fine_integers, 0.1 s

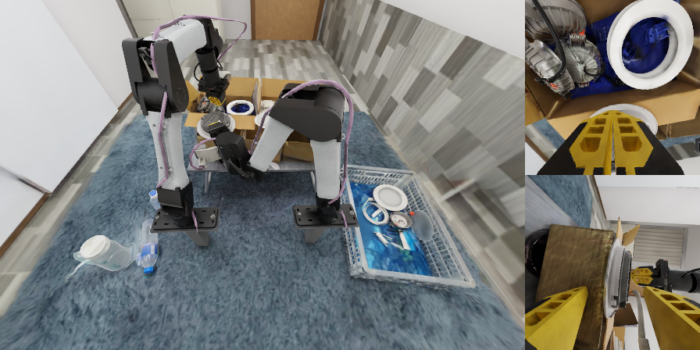R 262 137 376, 89 44 -10, 5 12 99, 72. L 410 143 423, 14 -4 -99, -30 -96 0, 0. Camera -248 -3 799, 61 -3 -79, -3 -100 2
26188,13719,37604,9357,16511,14204,7228,40977,14316,42252,30791,-4661,2225,0

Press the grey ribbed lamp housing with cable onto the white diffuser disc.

26194,13734,37630,9360,16501,14216,7242,41583,14780,40759,30801,-4712,2372,0
